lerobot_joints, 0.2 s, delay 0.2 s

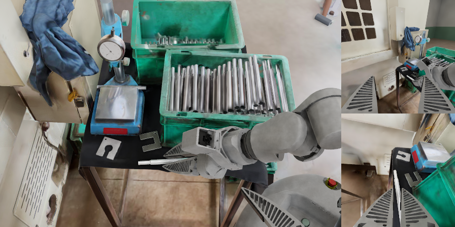R joints -40 19 -43 -88 -6 -68 -16, 523 201 17, 62 24 -74, 54 -82 19, 18. L joints 133 6 -23 -162 -23 11 -2, 324 306 228, 93 1 -37, 1 -100 0, 119. Camera 298 469 765, 35 -42 -84, -77 -64 0
{"right_j1.pos": -40.2, "right_j2.pos": 18.7, "right_j3.pos": -42.8, "right_j4.pos": -88.2, "right_j5.pos": -5.8, "right_j6.pos": -68.0, "right_j7.pos": -16.0, "right_grip.pos": 15, "left_j1.pos": 133.4, "left_j2.pos": 5.6, "left_j3.pos": -22.7, "left_j4.pos": -162.1, "left_j5.pos": -22.9, "left_j6.pos": 11.3, "left_j7.pos": -1.5, "left_grip.pos": 99}

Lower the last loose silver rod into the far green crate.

{"right_j1.pos": -38.8, "right_j2.pos": 17.4, "right_j3.pos": -43.4, "right_j4.pos": -88.5, "right_j5.pos": -2.2, "right_j6.pos": -68.8, "right_j7.pos": -18.8, "right_grip.pos": 0, "left_j1.pos": 133.4, "left_j2.pos": 5.6, "left_j3.pos": -22.7, "left_j4.pos": -162.1, "left_j5.pos": -22.9, "left_j6.pos": 11.3, "left_j7.pos": -1.5, "left_grip.pos": 99}
